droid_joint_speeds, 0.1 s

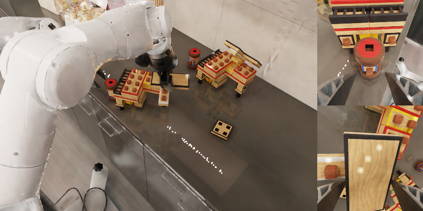R joints 47 -105 -78 -64 69 -19 51, 569 -40 199, 31 -3 -95, 68 71 20, 64. L joints 6 -9 7 -103 -57 23 -42, 439 222 80, 34 -62 -71, -88 -48 0, 43. Camera 133 -458 807, 42 46 -78, 74 -67 0

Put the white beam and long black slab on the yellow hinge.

[-0.34, -0.28, 0.09, 0.65, 0.31, 0.45, 0.42, 0.70, 0.00, 0.00, 0.00, 0.00, 0.00, 0.00, 0.00, 0.42]
